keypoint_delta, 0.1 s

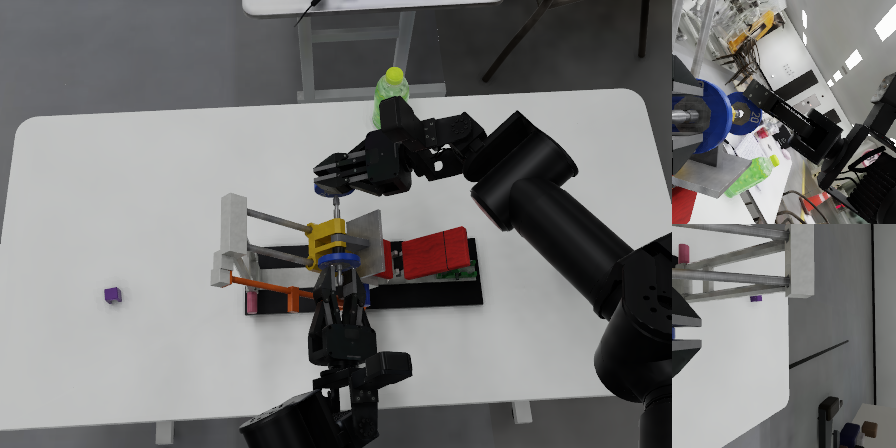R -15 880 422, -91 41 -4, -4 0 100, 10. L 4 917 279, -5 0 100, 86 50 4, 29. Camera 1107, 0 93 37, 100 0 0

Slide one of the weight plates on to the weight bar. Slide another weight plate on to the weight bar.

R500501499501501511501501490 L500500500496498500504502500
